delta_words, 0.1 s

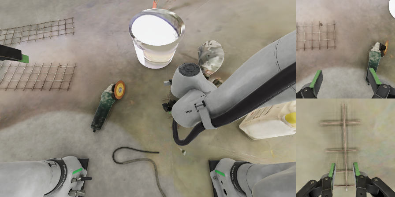R 143 691 232, 2 100 -8, 98 0 22, 34. L -425 326 278, 1 89 45, 100 -1 -1, 86. Camera 721, 0 91 40, 100 0 0

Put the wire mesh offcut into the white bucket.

R right 2 down 8 away 2 tipaway 0
